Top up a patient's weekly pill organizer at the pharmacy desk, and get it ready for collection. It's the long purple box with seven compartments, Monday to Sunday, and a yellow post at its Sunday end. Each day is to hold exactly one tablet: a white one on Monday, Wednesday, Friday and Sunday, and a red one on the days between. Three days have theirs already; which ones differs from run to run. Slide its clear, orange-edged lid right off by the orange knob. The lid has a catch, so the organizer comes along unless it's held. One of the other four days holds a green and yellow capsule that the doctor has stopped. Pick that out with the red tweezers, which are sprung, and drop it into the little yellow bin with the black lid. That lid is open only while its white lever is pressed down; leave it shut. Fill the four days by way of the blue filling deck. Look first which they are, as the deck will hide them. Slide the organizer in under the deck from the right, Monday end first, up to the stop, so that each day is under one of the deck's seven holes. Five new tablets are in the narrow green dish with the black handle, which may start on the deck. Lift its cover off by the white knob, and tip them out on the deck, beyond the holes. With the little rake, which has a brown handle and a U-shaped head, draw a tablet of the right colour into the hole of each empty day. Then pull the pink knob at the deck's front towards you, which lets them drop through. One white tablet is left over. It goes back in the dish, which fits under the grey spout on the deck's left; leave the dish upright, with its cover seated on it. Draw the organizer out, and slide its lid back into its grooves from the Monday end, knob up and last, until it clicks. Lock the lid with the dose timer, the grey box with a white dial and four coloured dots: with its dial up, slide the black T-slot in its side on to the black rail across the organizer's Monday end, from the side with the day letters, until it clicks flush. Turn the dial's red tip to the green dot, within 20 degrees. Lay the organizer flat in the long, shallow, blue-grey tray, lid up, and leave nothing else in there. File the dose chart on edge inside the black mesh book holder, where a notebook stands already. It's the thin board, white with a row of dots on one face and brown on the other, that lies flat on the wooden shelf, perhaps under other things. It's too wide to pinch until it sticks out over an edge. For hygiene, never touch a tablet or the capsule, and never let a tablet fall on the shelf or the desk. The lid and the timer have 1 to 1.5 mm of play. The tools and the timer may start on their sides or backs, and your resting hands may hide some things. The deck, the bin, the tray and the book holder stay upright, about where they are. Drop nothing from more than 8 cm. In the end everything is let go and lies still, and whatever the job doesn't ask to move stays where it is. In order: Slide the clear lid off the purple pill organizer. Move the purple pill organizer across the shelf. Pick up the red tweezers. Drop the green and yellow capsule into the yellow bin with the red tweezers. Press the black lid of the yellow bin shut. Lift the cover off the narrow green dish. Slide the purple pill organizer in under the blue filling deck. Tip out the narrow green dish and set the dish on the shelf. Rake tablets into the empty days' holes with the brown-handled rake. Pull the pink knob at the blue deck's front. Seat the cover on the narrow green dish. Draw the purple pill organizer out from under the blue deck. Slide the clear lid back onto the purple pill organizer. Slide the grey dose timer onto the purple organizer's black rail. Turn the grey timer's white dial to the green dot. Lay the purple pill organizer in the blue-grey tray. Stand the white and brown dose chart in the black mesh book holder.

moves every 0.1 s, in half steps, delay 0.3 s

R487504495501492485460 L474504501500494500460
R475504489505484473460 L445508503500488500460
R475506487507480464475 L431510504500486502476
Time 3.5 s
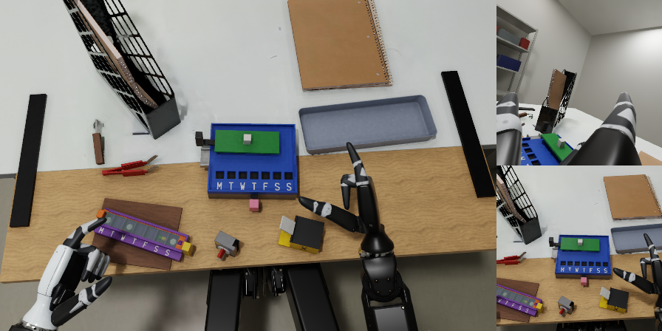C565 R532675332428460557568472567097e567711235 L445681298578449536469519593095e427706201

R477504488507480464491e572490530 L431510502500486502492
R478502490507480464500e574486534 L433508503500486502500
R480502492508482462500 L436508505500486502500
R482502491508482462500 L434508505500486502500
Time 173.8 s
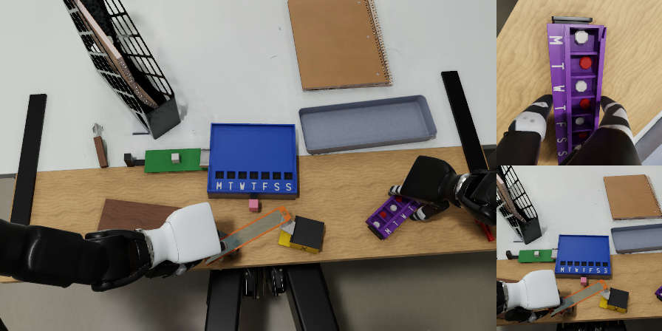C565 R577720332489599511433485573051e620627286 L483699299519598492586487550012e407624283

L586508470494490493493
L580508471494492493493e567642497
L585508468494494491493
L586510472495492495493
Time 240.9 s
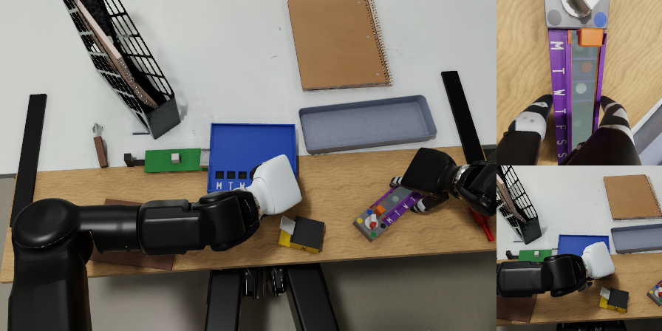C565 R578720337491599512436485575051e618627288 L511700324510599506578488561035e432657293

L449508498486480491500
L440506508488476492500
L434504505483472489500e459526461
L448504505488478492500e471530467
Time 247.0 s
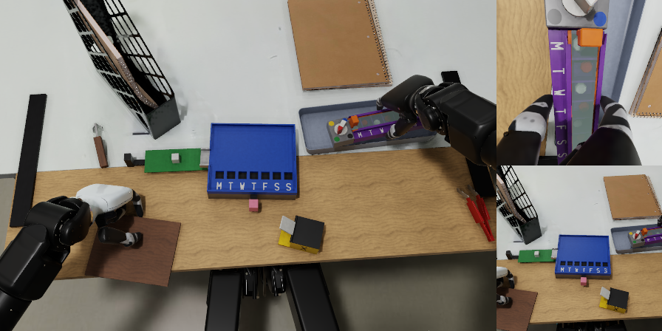C565 R570706372498599515477485596051e594630300 L446720320554583484496522597036e400679252

R486506511500502502490 L499500494
R490510510500504502490 L499500496
R492512512500504500490 L499502496
R492512512500504500490 L499502496
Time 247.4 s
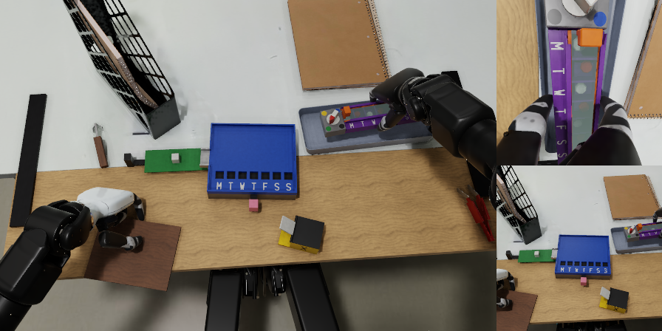C565 R567707377499599515481485597050e587634302 L447720318554582483497522597036e400680251

R488512511
R487510507498502500490
R491506504
R492502502 Le506508499
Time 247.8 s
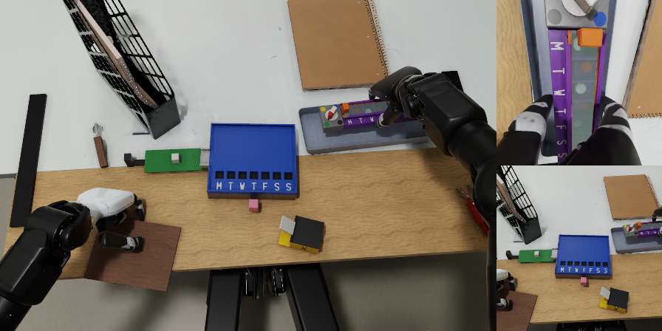C565 R567709379499599516484485597050e584637302 L447720318554582483497522597036e400680251

R494500501 Le506508499
hold
hold
hold
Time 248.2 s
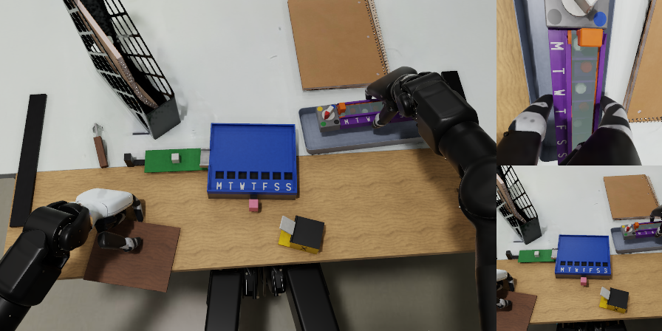C565 R565710380500599515485486598050e581639302 L446720317554583483496523597036e400680251

hold
hold
hold
hold
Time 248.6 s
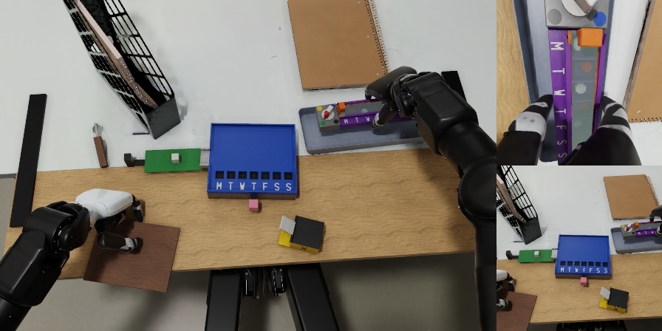C565 R565710380500599515485485598050e581639302 L446720317554583483496523597036e400680250

hold
R502514498 L498470502501496485500
R502528498 L499442506504492471500
R501538494 L496440501507488466500
R499542494 L494448491505486466500
R499536494 L498456478501486467500
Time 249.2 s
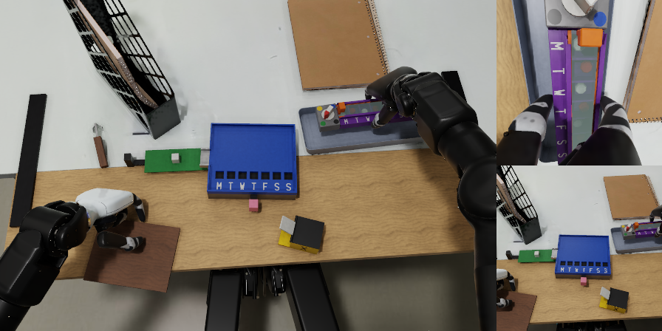C565 R565711380500599515485486598050e580640302 L448717317560578483497523597036e400681249

R499528496 L498458478501486467500
R500522498 L499462478501486467496
R500520498 L502466479501486467500
R500514500 L503472477499484465500
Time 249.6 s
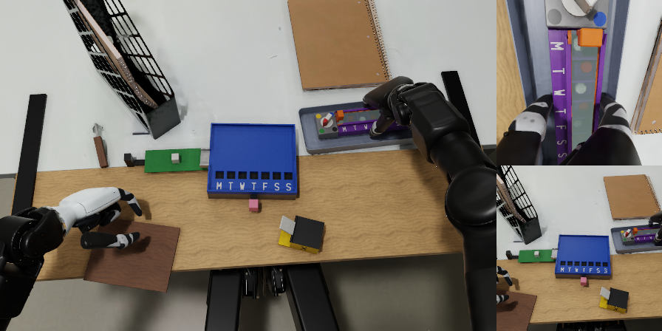C565 R565717379499599514486486598050e578645302 L449706316579561490496521598036e398682243

R498508498 L503476477499484465500
R500504500 L505484476497482468500e525538452
L505488476496482468500e529540451
R500504498500500500514 L509492476493480467500
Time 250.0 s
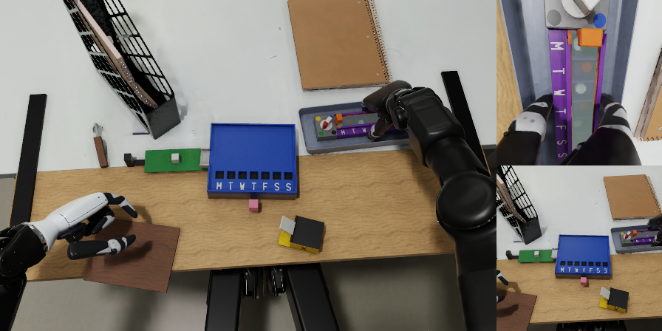C565 R565720379499599514486486598050e577648301 L449698312591541499492521597036e398685234

R500504498500500500514 L508496478494478469500
R500502498500500500510 L507500476492478469500
L507504476492478469500
R502472500 L509506476490478471500
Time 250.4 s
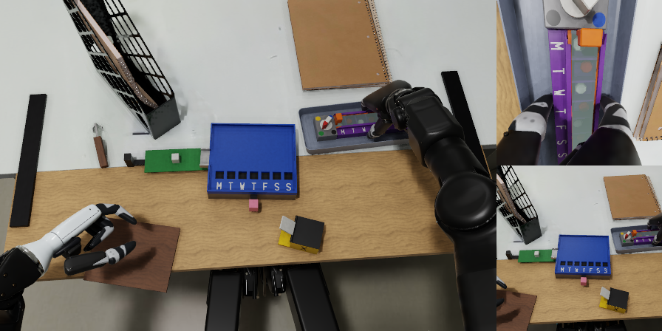C565 R565720379499599514486486598051e576648301 L450695308597521510485526595036e403692226

R506442501 L509506476490476471500
R516422499502498500500 L509502476490476469500
R528416498 L507504472488476472500
R549434480504498499500 L502518469484484483500
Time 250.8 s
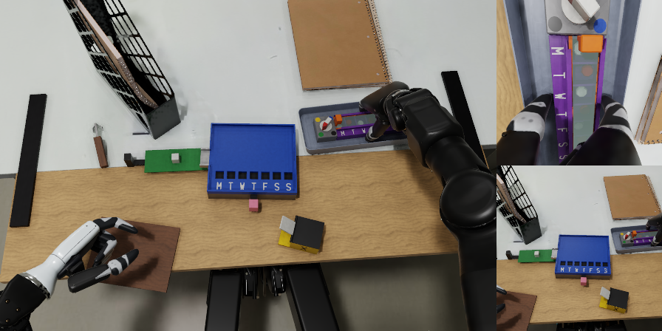C565 R564718378498599513485487598054e579645301 L452695304597502524477534591036e409697216

R562452465504494499500 L503518473487486486500
R570462461502494500500 L506512480489486486500e491484467
R576466460502496500500 L508508480489486484500e492486469
R573466456502496500500 L506506480491486484500
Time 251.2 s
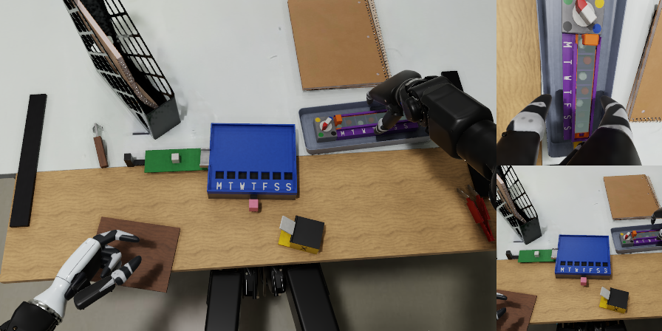C565 R566707374498599514481486597054e590632301 L453694300591485539471544585036e407694206

R568466455502496500500 L506504480491486484500
R571466457502496500500e579470455 L507506482490484482500e502492471
R568466455502494500500e576474452 L508508480489486484500e503492473
R570472451500496500500 L508508480489488484500
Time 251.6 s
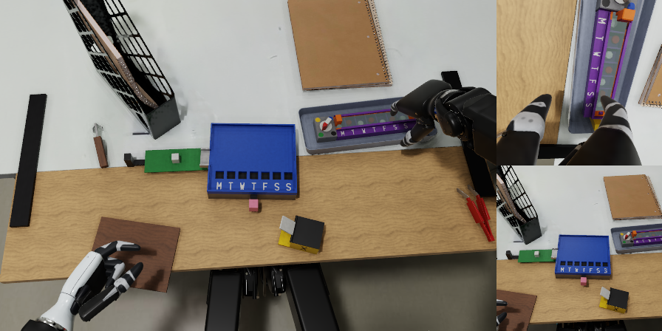C565 R577702365497599513475486596054e604624295 L454694297584477549468552579036e407693200

R569474449500496500500 L507506482491486484500
R566470452502496500500 L507506484490484482500e509496474
R564470454502496502500 L507506484488484482500e499490478
R564470454502494502500 L509510482489486484500
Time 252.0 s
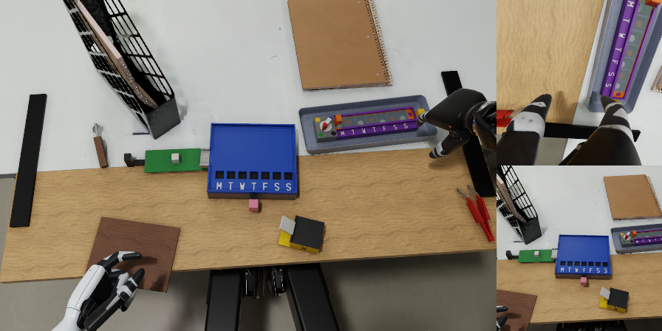C565 R587697356496599513469486594054e617619287 L455695294576471559467560573036e408692195

R566470452502494500500 L507510482489486484500
R564470452502496500500 L509512482488484482500e508496480
R541478473 L510516482485480479500e508496480
R521488492 L512522477483480477500
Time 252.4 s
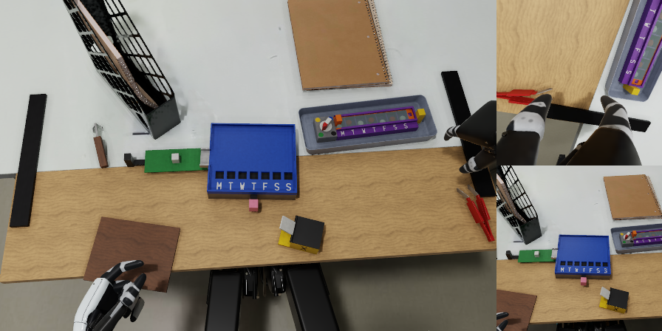C565 R598693346496599513463486592054e626614278 L456696292565467569466569564036e411693190

R504496499 L512526477483478477500
L514532477482476473500
L512536479480476473500e528506478
L510540480478476474500e516502487
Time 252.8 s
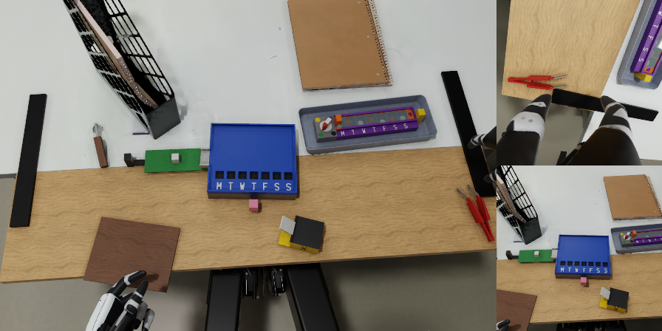C565 R605690342496599514463486592054e632612272 L457699288549466580468579553036e415693186

L512544481479478476500
L509548482479476478500
L510550482479474476500e540510486
L510550482479476476500e531508492
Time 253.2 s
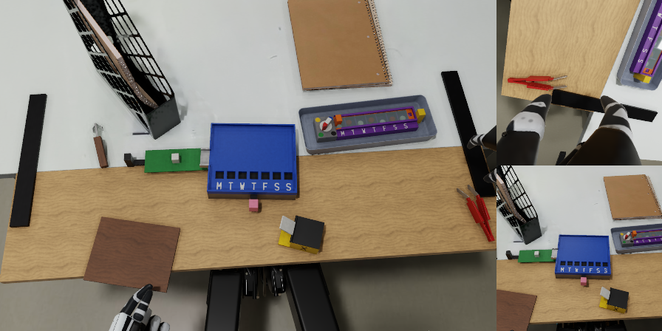C565 R604690342495599514463485592054e632612272 L458706285528470591475589537036e423696181

L512532487487488484500
L508528490487488486500
L504530491487484486500
L507530493487486486500
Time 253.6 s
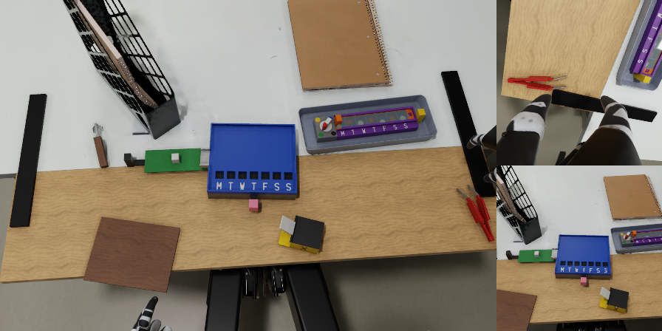C565 R604690342495599514463485592054e632612272 L459714282509479597485596523036e430698178

L505522495490490490500e516506499
L502514502492492491500
L504512509494492491500
L503510514494490491500
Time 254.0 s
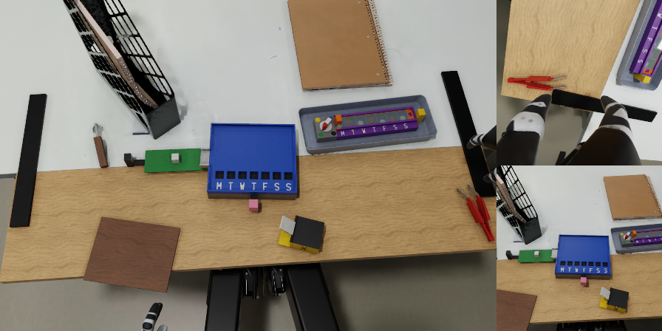C565 R604690342495599514462485592054e632612272 L460719281499486599491599514036e436699177

L503508516494490491500
L504506518496490491500
L503504514497492495500
L502502508
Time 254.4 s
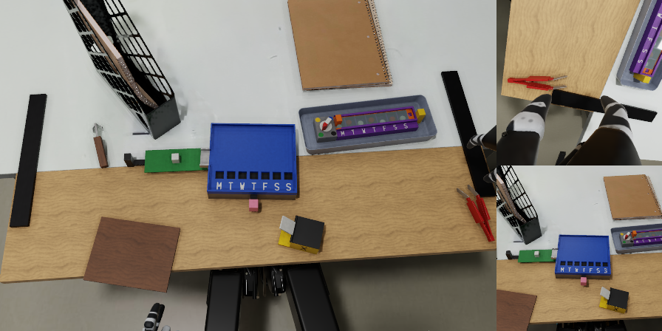C565 R604690342495599514462485592054e632612272 L460721281492491599496600508036e438701178

L501500504
hold
hold
hold
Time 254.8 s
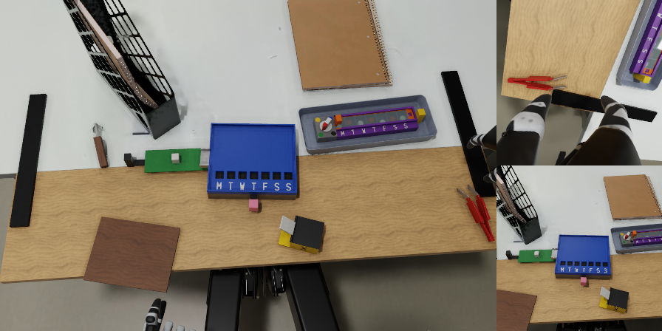C565 R604690342495599514462485592054e632612272 L460722283488493599499600507036e442702180

hold
hold
hold
L499502515500500498495
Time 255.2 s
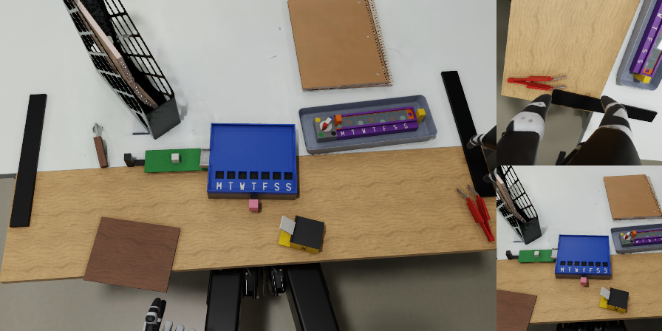C565 R604690342495599514462485592054e632612272 L460722283487493599499600507036e441703181

L497502525500500498495
L496498529
L500498518
L499500515
L499502515
L499500516e511508512
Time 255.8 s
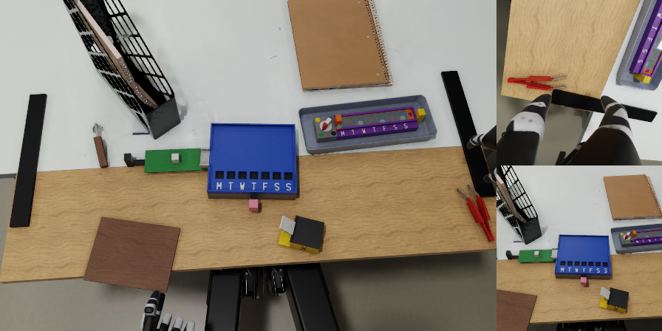C565 R604690342495599514462485592054e632612272 L459722287486494599500600507033e441704184

L499500516e511508512
L499502516
L499502515
L500500508500500500493
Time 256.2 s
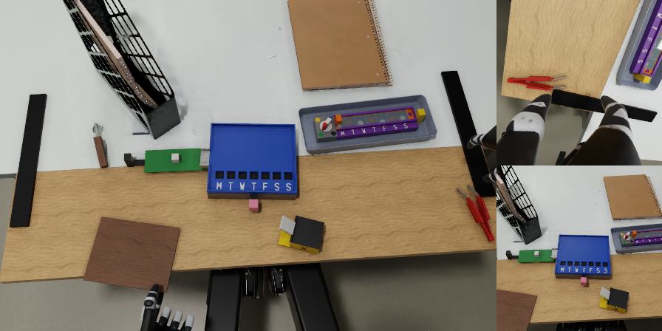C565 R604690342495599514462485592054e632612272 L459722290487493599499600507033e441705187

L501500504500500500493
L502502500500500500487
L502502500500502502487
L502502500500502502490
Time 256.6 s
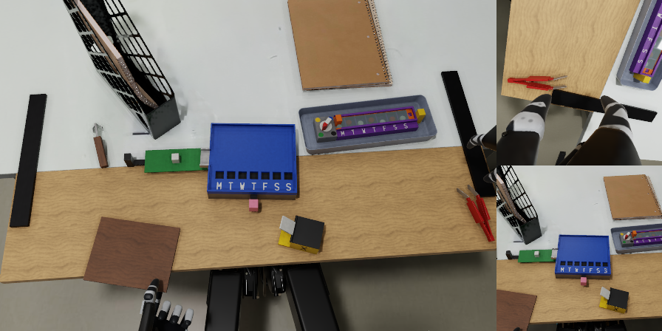C565 R604690342495599514462485592054e632612272 L459722292486493599500600507028e442706189

L502502500500500500493
L500500500500500500495
hold
hold
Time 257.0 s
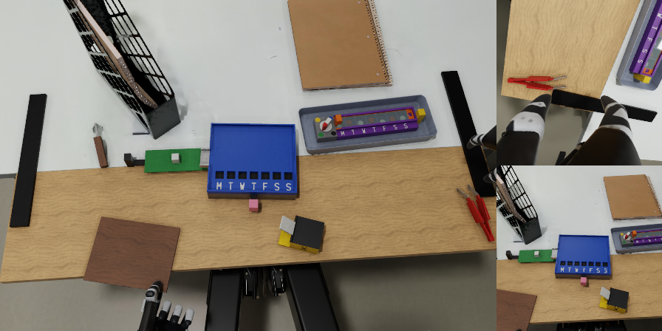C565 R604690342495599514462485592054e632612272 L459722292486493599500600507007e442706189

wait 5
L501474494
L500448488
L504430501506500491499
L507426515512500481499
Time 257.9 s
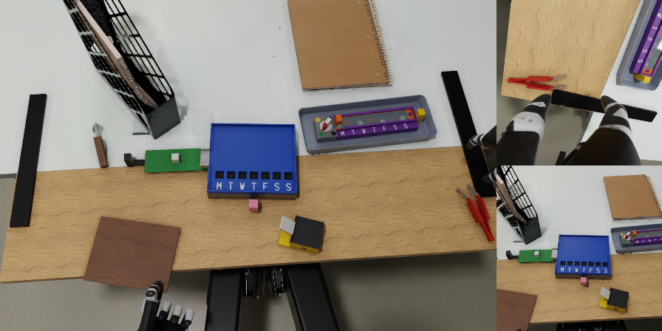C565 R604690342495599514462485592054e632612272 L459722292486494599499600506006e442707189

L509424533517500472499
L511424543520498467499
L510424547521498465499
L512424547521498463499e499514553
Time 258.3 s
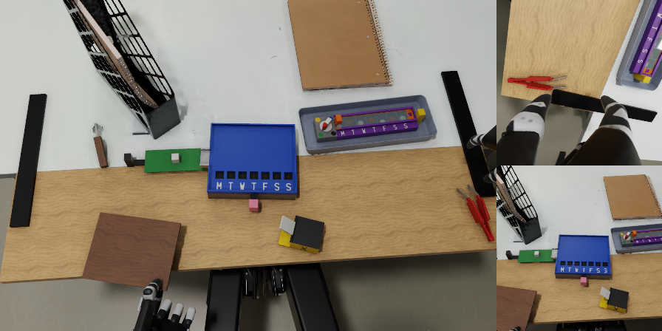C565 R604690342495599514462485592054e632612272 L461712292487493599509599508006e442707191

L512422547523496465499
L514422546523498465499
L516428548523498463499
L514430548523498463499
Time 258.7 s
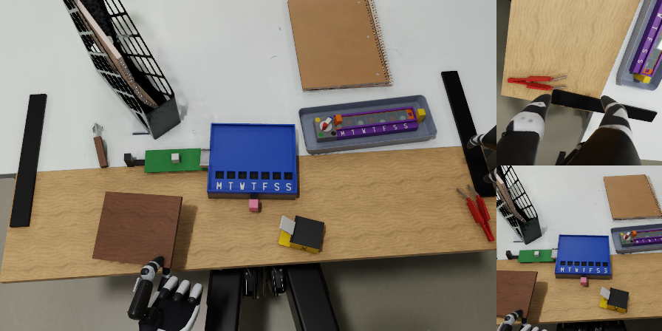C565 R604690342495599514462485592054e632612272 L464699299484486598532593519006e442710200

L516436550521498461499e512508561
L514436550519498463499e517508564
L521438551519500465499
L521438551521498463499
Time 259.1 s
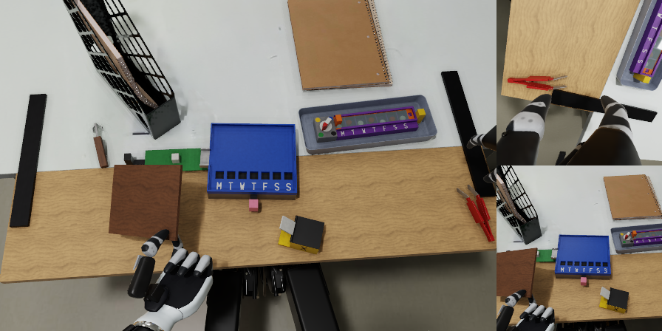C565 R604690342495599514462485592054e632612272 L467687308479477595555578531006e446712209

L521440553521498461499
L521442553519498461499
L521444555519498461499
L523444554519500461499
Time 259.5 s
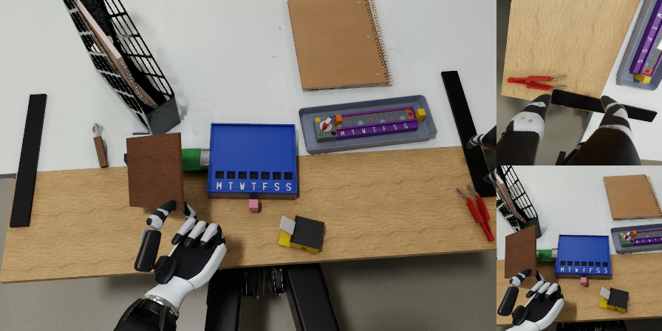C565 R604690342495599514462485592054e632612272 L471677317473472592572558539006e451713220

L525446552519500461499e565490556
L525444552519500461499e563486557
L518452549516500466499
L509462543513500473499
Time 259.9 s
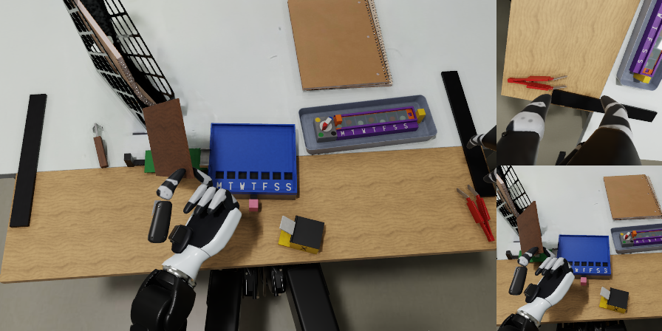C565 R604690342495599514462485592054e632612272 L475668328465469589583533544006e461713230

L503472536512500479499
L498482529509500486499e492492530
L493488524506500491499e481496526
L492492520503500495499
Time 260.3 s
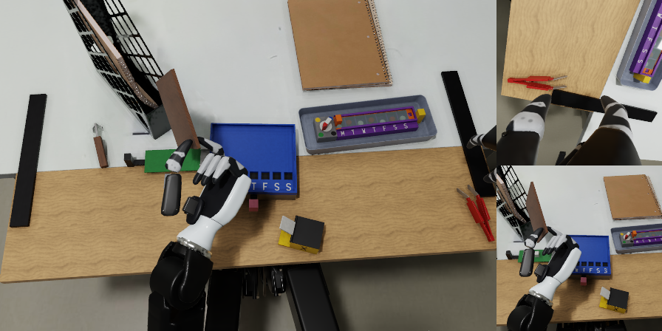C565 R604690342495599514462485592054e632612272 L478661336458470586588510547006e469710238

L489494517503498495499
L489494515503498495499
L489494515503500495499
L491492514505500495499
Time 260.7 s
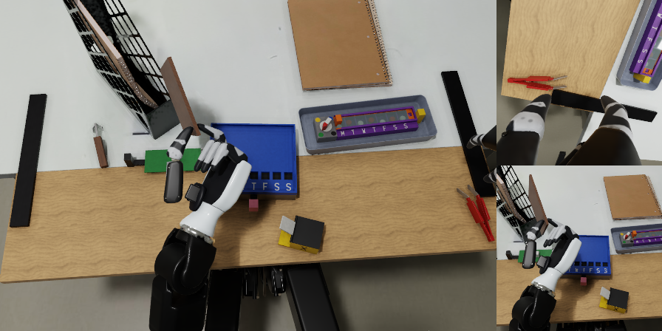C565 R604690342495599514462485592054e632612272 L478660341457470585589502546006e468709242

L492492510505498495499e480498514
L495492505e482498510
L498494502
L498496500
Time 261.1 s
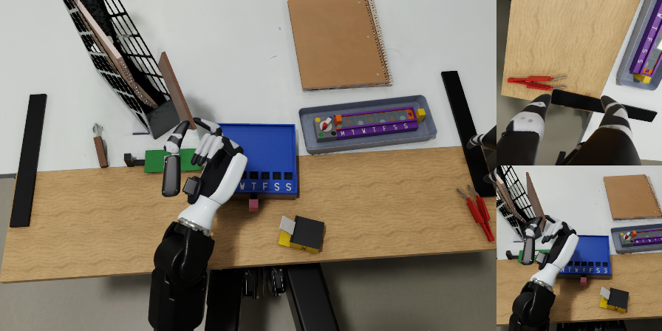C565 R604690342495599514462485592054e632612272 L476660343455470584589498546006e467709244

hold
L498496500
L498496500
hold
hold
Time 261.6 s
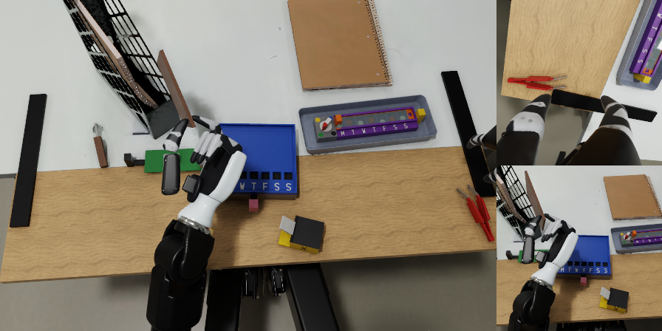C565 R604690342495599514462485592054e632612272 L476659344455470584588497547006e466709245

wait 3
L487498527494494499499
L476498554487490498499
L471490567487488497499
L471486569487488497499
L471488567489488496499
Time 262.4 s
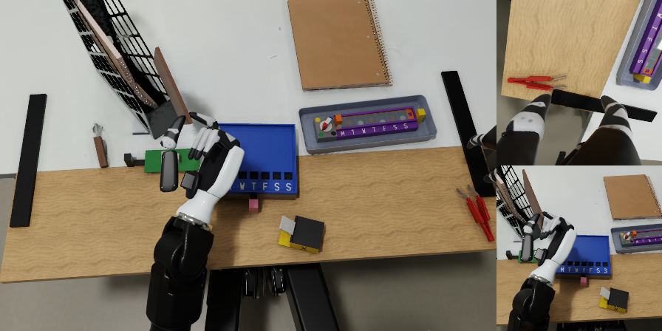C565 R604690342495599514462485592054e632612272 L474659347452472583587497549006e466708248

L470486563491488498499
L470492561491488496499e523466552
L467492560493488495499e527464550
L475500556492492491499
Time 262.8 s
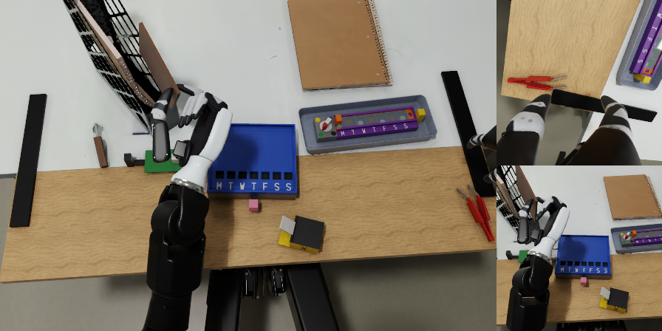C565 R604690342495599514462485592054e632612272 L468658359445482581583500556006e467702259

L486504552493494493499
L489520537491496494499
L495538524490498492499
L495552517488496490499e524496499
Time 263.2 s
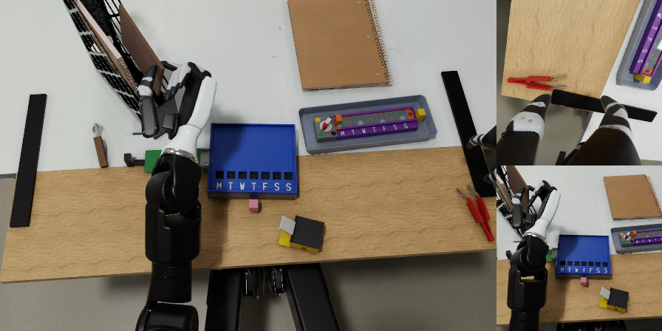C565 R604690342495599514462485592054e632612272 L461659370437489577578501563006e469697267

L493558516488496490499e524496499
L501558514488500490499
L501554514490500492499
L500532508495500495499
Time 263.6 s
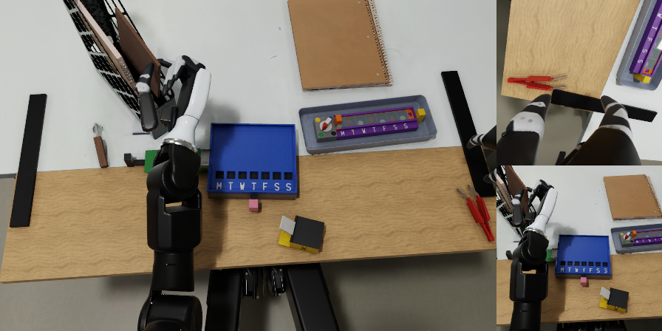C565 R604690342495599514462485592054e632612272 L458666375434498575575501566006e471695270

L502530508495500495499
L500530508494500493499
L500532508493500495499
L500526508495500497499
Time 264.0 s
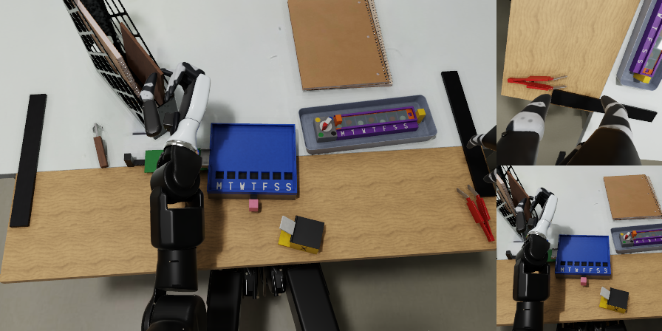C565 R604690342495599514462485592054e632612272 L457675377434505575575502566006e472694270

L497522507497500496499
L497518505497500496499
L498510502
L498510502498502498499
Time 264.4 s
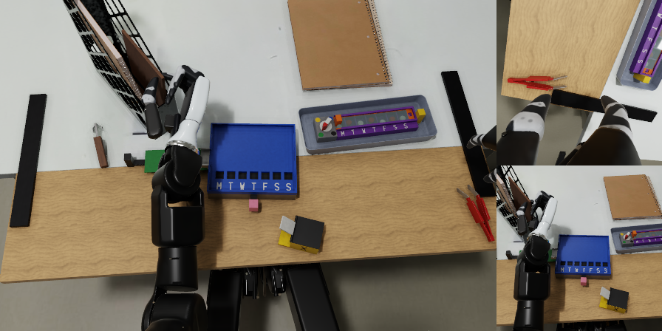C565 R604690342495599514462485592054e632612272 L457681379434510574575502567006e472694270

L501514504497502496499
L499516504
L499514504498500498499
L498510502
